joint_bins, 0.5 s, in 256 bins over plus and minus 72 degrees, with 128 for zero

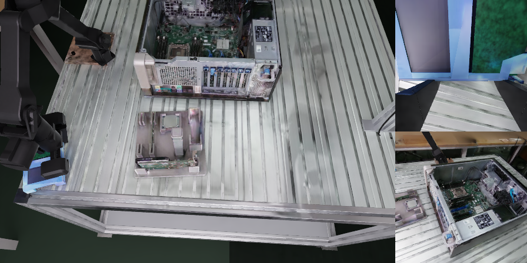R joints -56 119 84 -55 0 67, 216 -313 18, 0 1 -100, -84 54 1, 84. Camera 710 -277 749, -31 34 -89, 74 67 0

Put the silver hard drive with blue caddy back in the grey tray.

123 130 131 127 128 117 248
